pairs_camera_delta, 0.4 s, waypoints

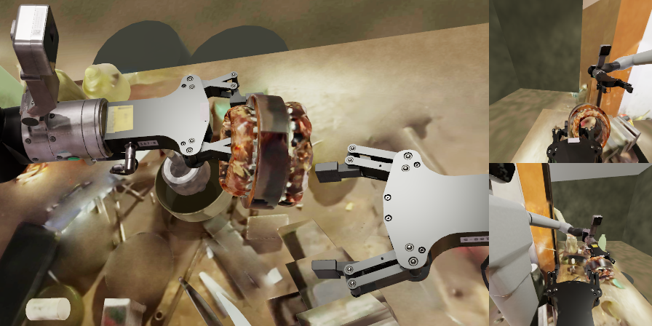R 66 40 472, -95 8 30, 8 -87 49, 70. L 5 -45 614, 99 -8 -7, 4 87 -49, 24. Camera 715, -33 -45 -83

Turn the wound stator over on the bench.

R: position x=+120 y=-23 z=+17 rotation rx=-0.7 ry=+23.8 rz=-4.1 grip=+1 | L: position x=+67 y=-5 z=+63 rotation rx=-1.2 ry=-23.3 rz=+11.5 grip=-24
